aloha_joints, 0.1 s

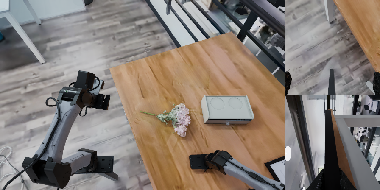R joints -140 142 36 90 -77 75, -140 -634 10, 47 -88 -8, -3 8 -100, 15. L joints -11 68 70 -68 1 0, 256 245 220, 39 -9 -91, -22 -98 1, 94. Camera -143 29 952, 51 0 -86, -2 -100 -2
[-0.199, 1.180, 1.214, -1.186, 0.013, 0.008, 1.00, -2.435, 2.476, 0.628, 1.571, -1.350, 1.311, 0.16]

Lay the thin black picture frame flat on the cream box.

[-0.199, 1.180, 1.214, -1.186, 0.013, 0.008, 1.00, -2.438, 2.308, 0.594, 1.403, -1.354, 1.299, 0.00]
